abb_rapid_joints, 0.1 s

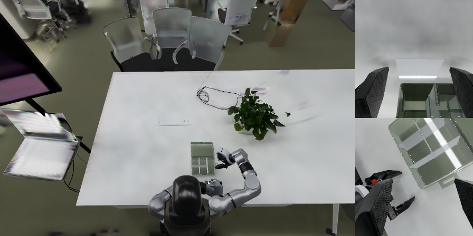R joints -91 -87 93 9 64 33 68, 262 -202 148, 1 57 -82, 82 -48 -32, 64. L joints -89 -35 -108 48 20 16 -69, 182 -176 12, 43 0 -91, 2 100 0, 66. Camera -89 29 1192, 55 1 -83, 0 -100 -2
T_ROB_R: MoveAbsJ [-91.3,-86.9,92.7,9.4,64.1,33.1,67.8], vmax, fine, tool0;
T_ROB_R: g_MoveTo 64.2;
T_ROB_L: MoveAbsJ [-89.5,-35.2,-107.9,47.5,20.5,16.3,-69.5], vmax, fine, tool0;
T_ROB_L: g_MoveTo 65.9;

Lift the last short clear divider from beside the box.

T_ROB_R: g_MoveTo 64.7;
T_ROB_L: MoveAbsJ [-89.5,-35.6,-107.2,47.3,20.0,16.3,-70.4], vmax, fine, tool0;
T_ROB_L: g_MoveTo 67.0;
